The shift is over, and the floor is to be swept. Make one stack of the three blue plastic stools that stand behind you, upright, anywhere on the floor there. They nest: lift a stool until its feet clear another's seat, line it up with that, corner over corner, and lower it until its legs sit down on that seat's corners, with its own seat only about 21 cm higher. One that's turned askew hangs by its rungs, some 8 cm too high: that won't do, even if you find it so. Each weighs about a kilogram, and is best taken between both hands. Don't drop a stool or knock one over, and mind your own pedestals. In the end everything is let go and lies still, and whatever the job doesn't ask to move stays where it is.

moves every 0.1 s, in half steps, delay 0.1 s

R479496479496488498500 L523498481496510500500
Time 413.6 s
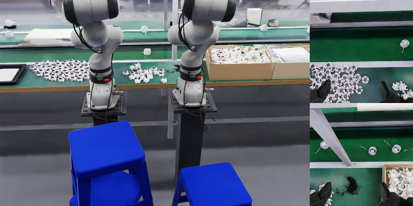C533 R558627706495588547600502506088e555580555 L412624698496587549600503502089e439580548

R458492458492478496500 L546496462490520501500
R443490443488470495500 L563492449488528501500
R434482430488464495500 L575484438488534501500
R428476426490460497500 L582478432488536501500
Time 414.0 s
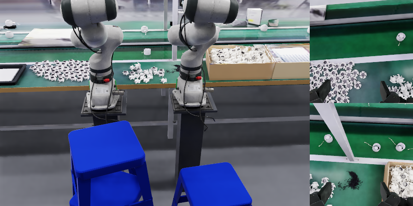C533 R553628701493590543599501515088e558582553 L417626694499589545600503495089e437582546

R432474428490462497500 L578478434488534499500
R432474426490460497500 L578478432488536499500
R432476424490458497500 L580478430488538499500
R438478429490462499500 L576478434490536499500
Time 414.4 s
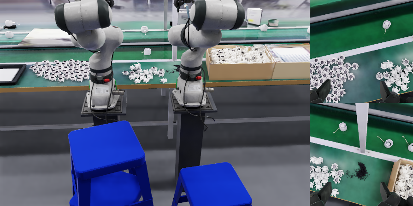C533 R543626692488593536595500532088e564588550 L427625685506592539598503478089e432587542

R438478427490460499500 L576478430490536497500
R436476423490458499500 L576478426488538497500
R442476429492460500500 L568480431490536497500
R442476425492460500500 L568478429490538497500
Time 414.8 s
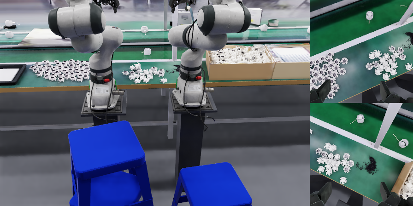C533 R534624682482594528587502550088e571592550 L437623676512594532593501462089e425591539

R442476421492456500500 L570478426490540497500
R452478427492462500500 L562478431492536500500
R452476423492458500500 L562478427492538500500
R452474417492456500500 L562478421490540499500
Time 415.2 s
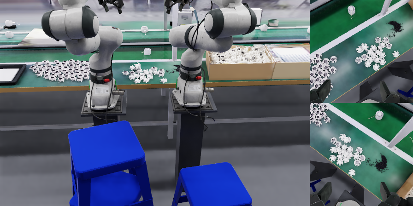C533 R526622672478596520576503565088e578595551 L446622667518595524585498447089e419594538

R460476428494462500500 L552478429492536500500
R460474424494458500500 L550476424492538500500
R460474416492454500500 L550476416490542497500
R470478430492462500500 L542478428492536498500
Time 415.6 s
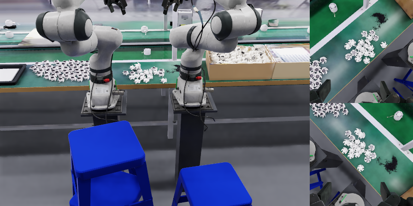C533 R520620662476596512562506579088e585596553 L453620658522596516574495433089e413596539

R472476424492460500500 L538476422492538500500
R474474417492454500500 L537474414490542499500
R482476431494462500500 L530478427492534500500
R486474423494460498500 L526474421492538502500
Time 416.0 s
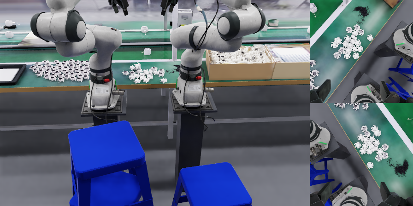C533 R516618652475597503545509589088e591597556 L458618648524597507561491421089e406597540

R490472413492454498500 L523474413490542501500
R494476432492464498500 L518478429492534502500
R498474426492460498500 L512474423492538502500
R502472418490454497500 L508474414490542503500
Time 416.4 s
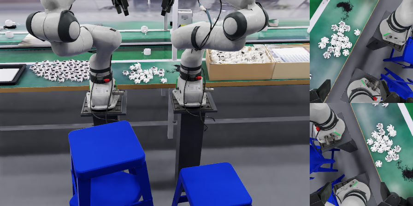C533 R514616642476597495528512595088e596598560 L461616638524597499547487413089e400597542

R509468404490448497500 L503470400488548503500
R515466401488444495500 L497466394488552503500
R523466399490442495500 L491466393488554503500
R527466401490442495500 L486466393490554505500
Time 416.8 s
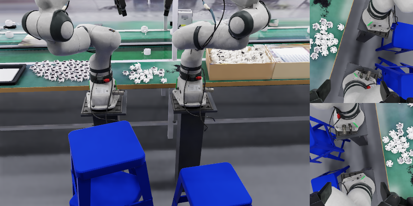C533 R515613629481597484504517598088e602598566 L461614626521597487527482406089e394597545

R533468404490442495500 L479468397490554505500
R537470406490442495500 L475470399490554505500
R543472410490442493500 L471470402492554508500
R544472414492442494500 L467472404492554508500
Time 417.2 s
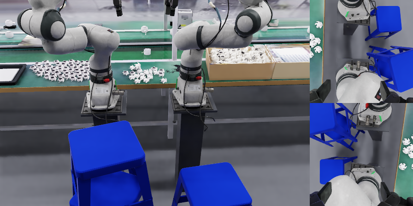C533 R520610615490596475477522595088e608598573 L459610612514596477503476403089e386597550

R546474418492440494500 L465474408493554510500
R548474422494440494500 L463476412495554510500
R548476426496440492500 L462478418497554510500
R548478432498442492500 L460480422497554510500
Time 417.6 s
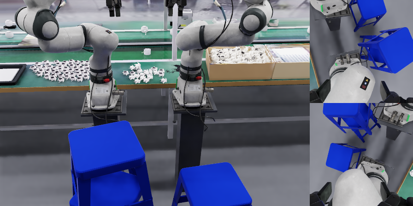C533 R526608604501595470452527584088e613598581 L454608599503596471480472406089e380598555

R545482436499442490500 L462484426499554512500
R543484442501442488500 L462486430501554512500
R541488446501442488500 L463490436503554514500
R539488448503440486500 L465492438503554514500
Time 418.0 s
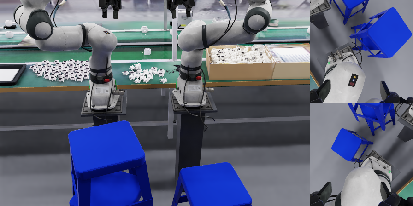C533 R533607595513595473432528567088e617598589 L449607589491595472458470414089e374598561

R535492450503440486500 L467498442503556514500
R531496452503440486500 L471500444505556514500
R527502451505440486500 L475506447505556514500
R523508451505440486500 L477510447505554516500
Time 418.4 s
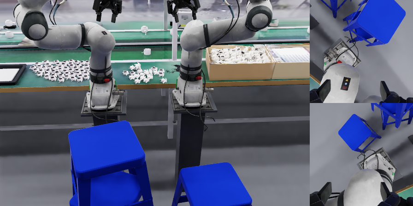C533 R538609588524595481417530546088e619596596 L445609581479596479439470426089e370598566

R519516449507442488500 L481518447507554514500
R513522447507442488500 L485524445507554514500
R503532444507442490500 L491534445507556512500
R493540442506442494500 L497542444510556509500
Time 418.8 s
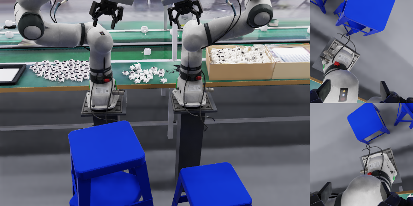C533 R541613581533594494409534522088e619593602 L443613574470595489424469443089e367597571

R483552437508440496500 L507554444510554505500
R477560435508440498500 L515562445510554503500
R473568433508442498500 L519570445508552500500
R469570434506446498500 L521574445508552500500
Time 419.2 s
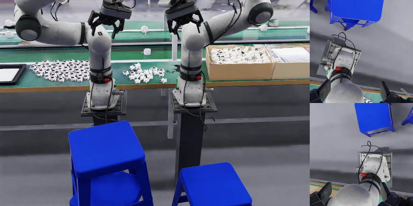C533 R540621572533594509406534497088e617589606 L443621566466594503412470462089e365597574

R475554449504458498500 L516558459506540500500
R473554449502460498500 L516558461506538498500
R471556444502458498500 L518562457506540498500
R473552449502464498500 L516556461504536498500
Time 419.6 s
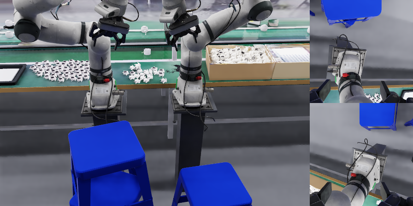C533 R536630565529593521408533478089e615585607 L446630559469594514406472479089e363598576

R473558445504462498500 L514562457506536498500
R469560440502458500500 L516566455506538498500
R471554444502462500500 L514560457504536498500
R469556440502460498500 L512564455506538498500
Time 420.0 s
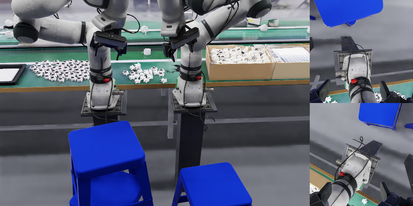C533 R532640559523593529414533462089e611581606 L448639553474594523403474495089e362599577

R467558436502458498500 L511566450506540498500
R469550438500462498500 L510558454504536498500
R465552438500460498500 L507560448506538498500
R459554436500458498500 L505560442504542498500
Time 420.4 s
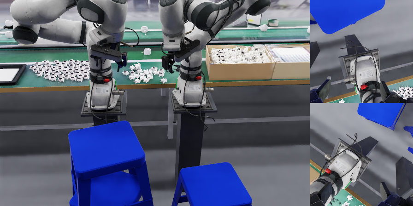C533 R528649552516592535422533447089e608577603 L450648547480593530403476510089e362601577

R461546444500462498500 L503552446504538498500
R457550444500460500500 L497554440504540498500
R451550441500456500500 L493556436504544496500
R457540450500462500500 L493546444504536498500
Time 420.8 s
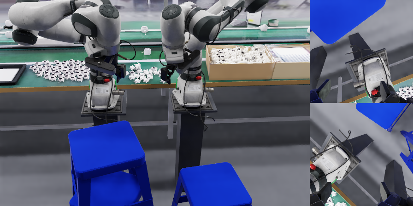C533 R523657544508593537433532433089e603574600 L450657540488593535406477527089e361602578

R457542448498458500500 L487548439504540498500
R451546443496454502500 L483550433502544498500
R460534454498462500500 L487538443500536498500
R460538454496460502500 L479540441502538498500
